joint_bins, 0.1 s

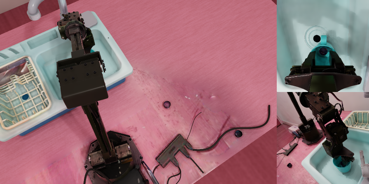R joints -16 14 12 1 65 80, 317 -90 76, -3 2 -100, 99 -11 -3, 28. Camera -123 2 723, 35 -23 -91, -55 -84 0

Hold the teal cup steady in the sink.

126 123 130 127 135 123 142
